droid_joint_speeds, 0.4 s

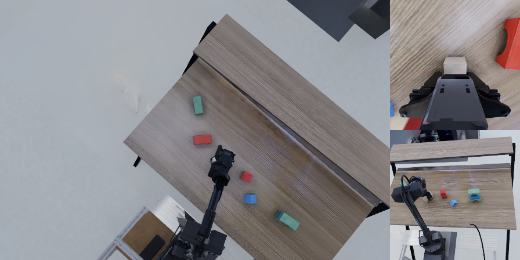R joints 17 18 26 0 47 -121, 290 94 22, 1 0 -100, 68 74 0, 42. Camera 219 148 1184, 8 7 -99, 63 -78 0

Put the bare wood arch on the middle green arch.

[0.00, -0.03, 0.00, 0.01, 0.02, 0.00, 1.00]
